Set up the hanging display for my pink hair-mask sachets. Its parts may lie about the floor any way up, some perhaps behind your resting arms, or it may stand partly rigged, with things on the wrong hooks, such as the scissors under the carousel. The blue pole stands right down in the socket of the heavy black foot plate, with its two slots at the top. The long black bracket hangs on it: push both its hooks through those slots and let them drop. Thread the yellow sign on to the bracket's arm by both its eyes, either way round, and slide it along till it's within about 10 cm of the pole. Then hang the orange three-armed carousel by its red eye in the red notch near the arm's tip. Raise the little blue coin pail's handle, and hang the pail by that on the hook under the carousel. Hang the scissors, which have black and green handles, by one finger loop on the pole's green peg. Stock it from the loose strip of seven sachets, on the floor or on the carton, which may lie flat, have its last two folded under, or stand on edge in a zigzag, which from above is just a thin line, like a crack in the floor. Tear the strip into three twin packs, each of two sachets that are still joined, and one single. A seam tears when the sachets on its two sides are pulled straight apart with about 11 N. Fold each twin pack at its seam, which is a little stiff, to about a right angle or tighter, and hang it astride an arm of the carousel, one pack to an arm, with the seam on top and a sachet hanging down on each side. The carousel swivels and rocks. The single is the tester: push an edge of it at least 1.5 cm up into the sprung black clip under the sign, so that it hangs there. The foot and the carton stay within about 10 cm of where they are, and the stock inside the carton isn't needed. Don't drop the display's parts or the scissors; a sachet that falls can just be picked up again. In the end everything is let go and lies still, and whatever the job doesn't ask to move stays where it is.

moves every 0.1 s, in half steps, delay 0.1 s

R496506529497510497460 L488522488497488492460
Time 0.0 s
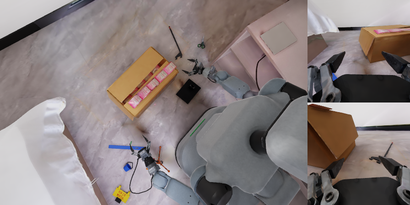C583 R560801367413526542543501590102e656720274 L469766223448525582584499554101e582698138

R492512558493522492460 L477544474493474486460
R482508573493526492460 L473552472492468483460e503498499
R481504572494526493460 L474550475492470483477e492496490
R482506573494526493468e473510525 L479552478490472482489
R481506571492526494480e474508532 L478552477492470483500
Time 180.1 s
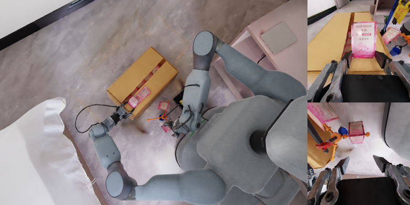C583 R522755234471594482567506426074e558656335 L464766281561552560571498429059e469675180

R474404543485496515500e561402565 L496508489
R466446561490498513500e561408554 L496508489
R460478565492498512500 L496508489
R465498568492500507500 L496508489
R475498546e528456515 L496508489
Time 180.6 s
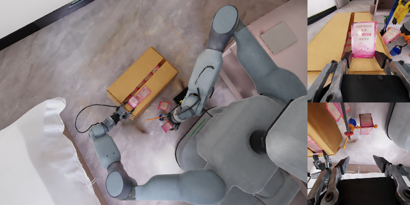C583 R516739244463588471569505428074e570641347 L464766281561552560571498429059e469675180

R476502544496500505500e520452509 L496508489
R469502554495496506500 L496508489
R457506575494502508500 L496508489
R472502547496502505500 L496508489
R477508547496500505500e523486508 L496508489
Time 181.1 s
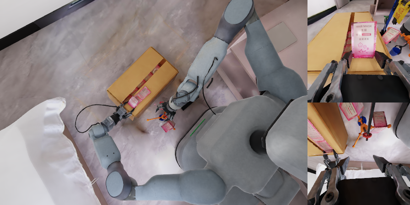C583 R508740258458584466569505428074e580633353 L464766281561552560571498429059e469675180

R469508554494498508500 L496508489
R461512577494502508500 L496508489
R474508548 L496508489
R477510547496500505500 L496508489
R473512551493498506500 L496508489
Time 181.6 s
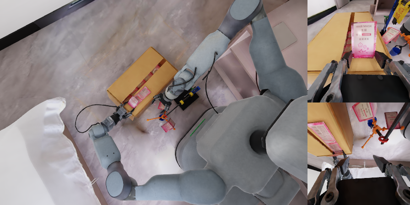C583 R502741270453579461570505428074e587632356 L464766281561552560571498429059e469675180

R466522575493502506500 L496508489
R479516547496502505500 L496508489
R481516546496500505500 L496508489
R475516550492498507500 L496508489
R467524573492502507500 L496508489
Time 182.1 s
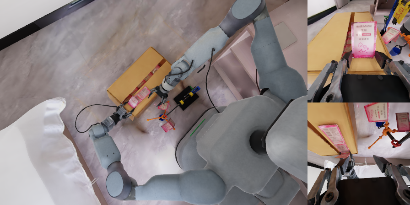C583 R496744280451575456571505429074e591634357 L464766281561552560571498429059e469675180

R481518548 L496508489
R480520546497500503500 L496508489
R473524545495498506500 L496508489
R471530555496500505500 L496508489
R483522534e486512496 L496508489
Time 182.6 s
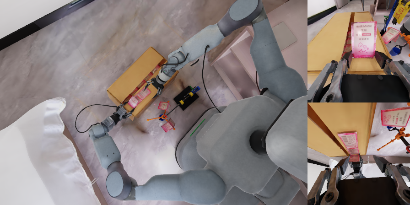C583 R489749295446569452570505429074e592639358 L464766281561552560571498429059e469675180

R484522521 L496508489
R486524511499500502500 L496508489
R489526510 L496508489
R492524507 L496508489
R491518505 L496508489
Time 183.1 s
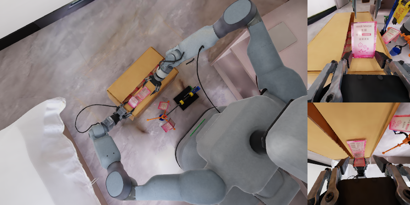C583 R486755300445568451570505429074e590644357 L464766281561552560571498429059e469675180

R492514503 L496508489
R492512503 L496508489
R493512501 L496508489
R493512501 L496508489
R494508499 L496508489
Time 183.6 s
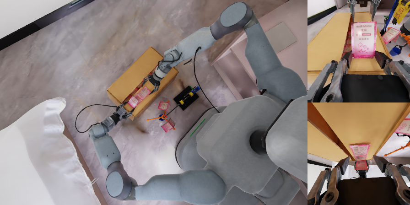C583 R484759302445568451570505428074e588646356 L464766281561552560571498429059e469675180

R496502498 L496508489
R497498497 L496508489
R498498495 L496508489
R498498495 L496508489
R498498495 L496508489
L496508489
L496508489
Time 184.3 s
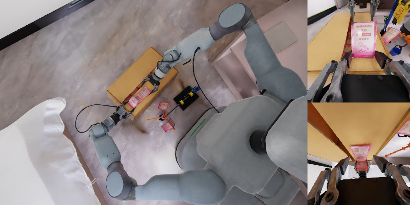C583 R484759302446568451570505429074e587647356 L464766281561552560571498429059e469675180

L496508489
L496508489
L496508489
L496508489
L496508489
L496508489
R492508494 L496508489
R487516490 L496508489
R486518487 L496508489
R489516491 L496508489
R490512493 L496508489
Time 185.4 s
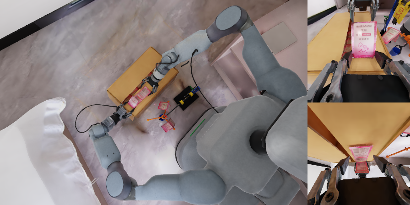C583 R482761300446568451570505429074e584649355 L464766281561552560571498429059e469675180

R494514495 L496508489
R495514496 L496508489
R495514496 L496508489
R496510498 L496508489
R499508502 L496508489
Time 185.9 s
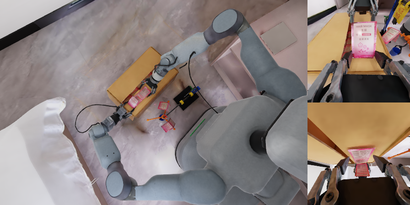C583 R480765298446568451570505429074e582651353 L464766281561552560571498429059e469675180

R499506502 L496508489
R502504501 L496508489
R502504501 L496508489
R503504499 L496508489
R503504499 L496508489
R502504501 L496508489
R504504500 L496508489
R504504500 L496508489
R503504499 L496508489
R504504500 L496508489
R504504502 L496508489
R502504501 L496508489
R502502501 L496508489
R504504500500498500460 L496508489
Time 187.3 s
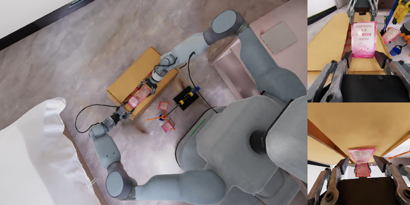C583 R479765298445568451570505429075e582652353 L464766281561552560571498429059e469675180

R504504500500498500460 L496508489
R509504500499498497460 L496508489
R511504505501500498460 L500506489
R516502509501500498460 L500506489
R518502513501500498460 L500506491
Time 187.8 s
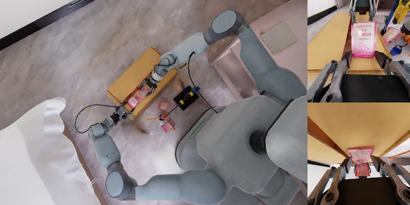C583 R479764298445567451570505429058e582652353 L463766281561552560571498430059e469675180

R521500521 L497506492
R524500529 L495506491
R523496528 L495506491
R516494518 L495506491
R512492516 L494506493
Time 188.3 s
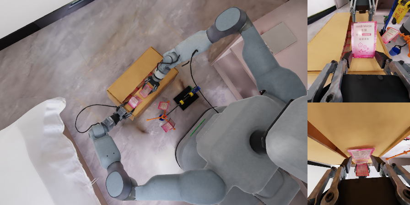C583 R484765302446568451570505429058e585650355 L464766280561552560571498429059e469675180

R509490515 L494506493
R507488514 L494506493
R506486511 L496506494
R504484511 L496506494
R499486506 L496506494
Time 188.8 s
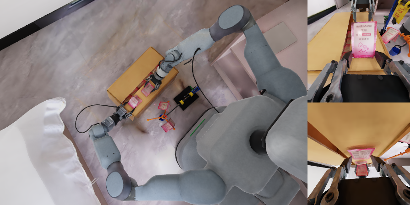C583 R487764305446569451570504429058e588649356 L464766280561552560571498429059e469675179

R494488504 L496506494
R493490501 L494506493
R495490502 L496506494
R495490502 L496506494
R493490501 L496506494
R495492502 L496506494
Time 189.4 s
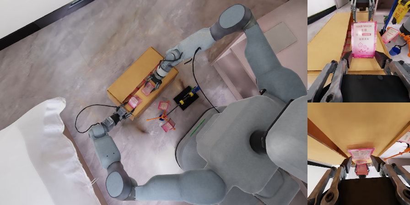C583 R487763305446568451570504429058e589649356 L464766280561552560571498429059e469675179

R497494501 L496506494
R497496501 L496506494
L496506494
L496506494
L496506494
L496506494
R514486504499510488490 L492482488500490509490
R528474506499520478490 L490458484503482517490
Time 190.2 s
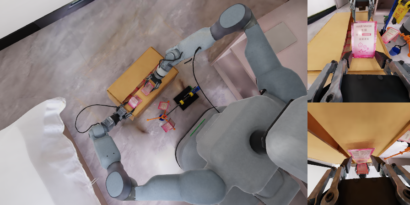C583 R487763305446568451570505429058e589648357 L464766280561552560571498429059e469675179

R532462508501524474490 L496436485506480520490
R534462502499524473490 L511418505512482518490
R533462504499524473490 L516416503512482518490
R535464505501524474490 L514420498509480519490
R535466505501522474490 L518420495509482519490
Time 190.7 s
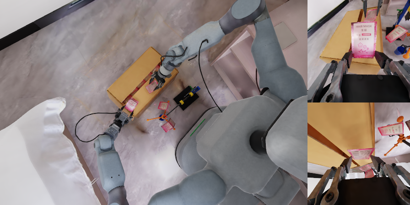C583 R495755308455581462550488414058e595637359 L460755274535561571583514446059e474660155

R537470501499522473490 L520420494509482519490
R538476504500524471490 L516444503518518548490
R538480504502524472490 L517468512524558574490
R540486503501524474490 L507480514523568581490
R541490501501524474490e480450487 L499484513523566581490
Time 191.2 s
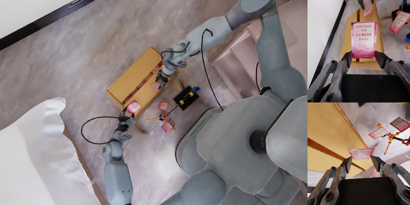C583 R505749310469591471526478406058e597629358 L463746271520564574557554438059e479652142

R545494503500524471490e469440482 L499482513525566581490
R546498505502522472490 L501482513525566581490
R550504507502522472490 L504484511524566583490e496488505
R550504501502522472490e461452474 L504484511523568585490e494486504
R546506501502522470490e449444466 L507484510523570585490
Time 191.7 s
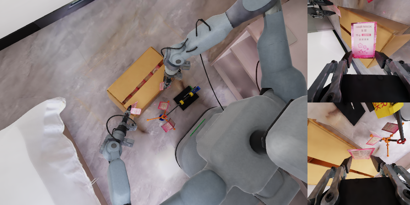C583 R515748310486596474498474404058e592620355 L462746271516565575463574444059e479651143

R547508508504522471490 L504484511523568585490
R544514509502524470490 L505486509521568584490
R541518505502524472490e449474466 L505484509520566582490
R535522505502522472490e442480463 L527488493519530555490
R533526508503522473490 L552496477520496529490
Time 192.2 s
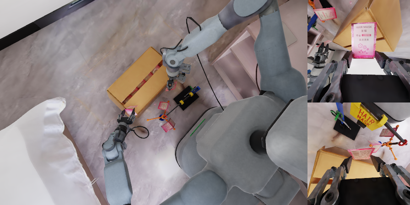C583 R526751309506597475471478407058e581612348 L462745271511562578403524495059e479650142

R521520507503514484490 L560506474512492512490
R522526501501514483490 L564502479513492510490
R525534498500520476490 L557498475518486519490
R520530500500514480490 L558508473510490511490
R517534501502514481490 L559506476511490509490
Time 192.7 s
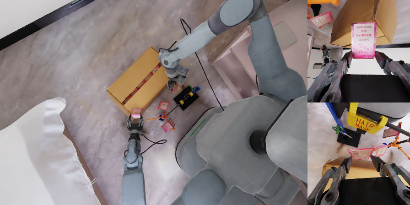C583 R532758309519595473452485413058e572614343 L474747263493551586401506488059e485646135

R521540498502520477490e479552504 L553500475518486519490
R519536497499514482490e494554513 L555508474511490509490
R513534495498514486490 L557520482506490507490
R514536493499516482490 L554522487508488512490
R517536497500514480490e490558507 L565528483506492507490
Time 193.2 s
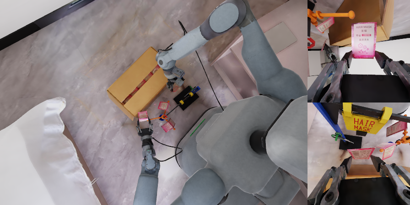C583 R535766309530591470439494421058e567624343 L485750257477540589403493478059e485649135

R520542496500516480490e501572513 L553540493495494502490
R517550486498520479490 L546552505488496497490
R517548486497516481490 L540544514489498495490
R523552484498508486490e506574507 L526538511490498498490
R530560478496506489490e520584513 L517536510490498498490
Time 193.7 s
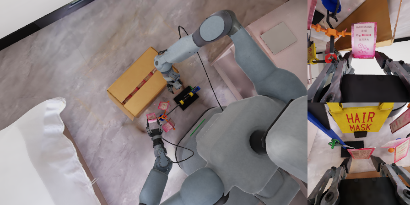C583 R540776307540585465429505430058e564638343 L498761256473545585404490475059e482659141

R527554468493506492490 L511532509492498499490e486520527
R526546472494502493490 L502514505e489510519
R521538479496500494490e519558506 L498502505
R521534477e526558510 L493496506
R516528479496502498490 L495496506
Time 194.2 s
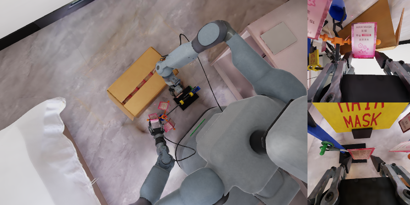C583 R546788301545581461428507431058e567653345 L500766257473549583404490475059e480663145

R511518485 L495496506
R509514489496500498490 L495496506
R509512489e524534506 L495496506
R512510488497500497490e527538508 L498496505
R512510483
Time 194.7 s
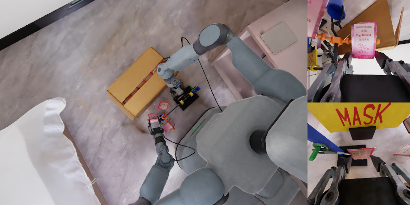C583 R549791298546579460428507431058e571660346 L500766257473549583404490474059e480663145

R509510484
R511510490496502498490
R510506492e518524504
R506504496e516520503
R502502496
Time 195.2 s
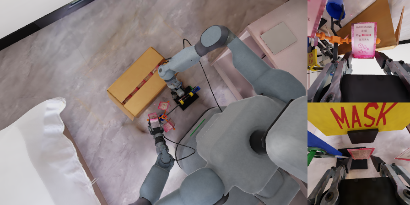C583 R551793296546578458427506432058e574665346 L500766258473549583404490474059e480663146

hold
hold
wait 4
R502500495499500497490 L501508498
R505500489497500497490 L501514498
R507500485495498498490 L500518496
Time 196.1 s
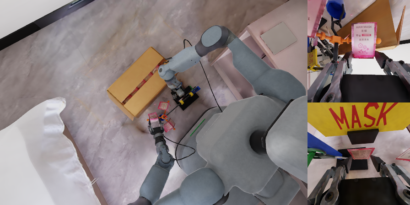C583 R551793296546578457427507432058e575666346 L500766258473548583404490475059e479663146

R507500485495498498490e515520500 L500516496498500499490
R505498485495500498490e517524501 L500516496
R504498482494502499490 L500518496
R503496488 L501514494497500501490
R503498493 L499510493
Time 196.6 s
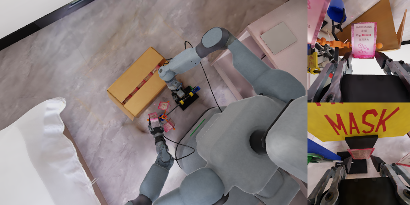C583 R553793293548575454427505432058e577670346 L500769258473549583404490475059e479665147

R501498494e506508501 L500504496
R500498496 L500502496
L500502496
L500502496
hold
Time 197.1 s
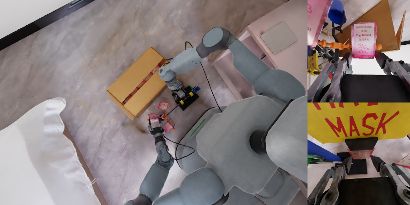C583 R553793292548575454427505432058e578670347 L500770258473550583404490475059e479665148

hold
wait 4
L500500500500500500515
L500500500500500500515
L500500500500500500513
hold
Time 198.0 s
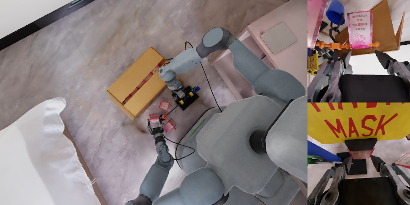C583 R553793292548574454427505432058e578670347 L500770257473550582404490475070e479665147

hold
hold
hold
L502490490
L505478478
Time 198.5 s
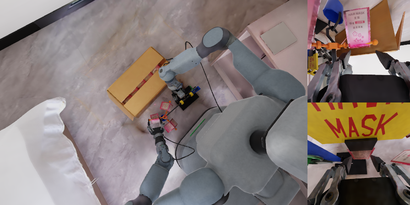C583 R553793292548575454427505432058e578670347 L500770257473550582404489475073e479664147

L507472464
L506472461
L504478462
L504482471
L504488477
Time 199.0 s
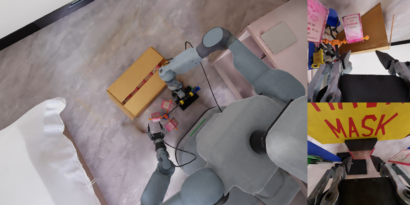C583 R553793292548575454427505432058e578670347 L500764249473550582404489475073e482657140

L504490482
L503492484
L502492486
L503492488
L503492488
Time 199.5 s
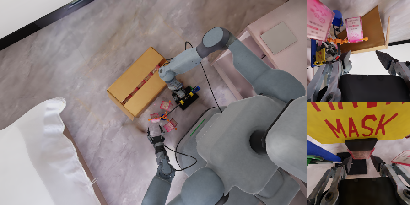C583 R553793292548575454427505432058e578670347 L500762244473550582404489475073e484652137

L503494488
L503496493
L503498497
L504498502
hold
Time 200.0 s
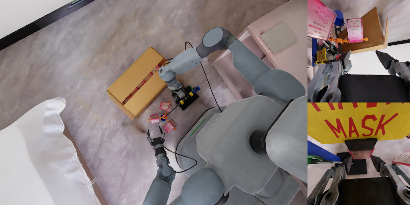C583 R553793292548575454427505432058e578670347 L500760241473550582404489475073e485650135

hold
hold
hold
hold
hold
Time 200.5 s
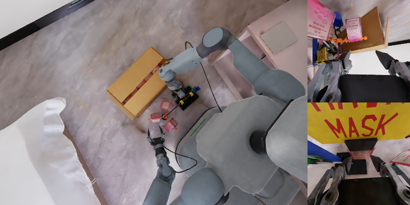C583 R553793292548575454427505432058e578670347 L500760242473550583404490475073e485650135

hold
hold
hold
hold
hold
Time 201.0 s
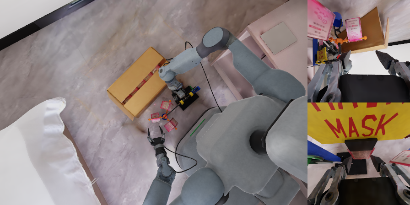C583 R553793292548574454427505432058e578670347 L500760242473550582404490475073e485650135

hold
hold
hold
hold
hold
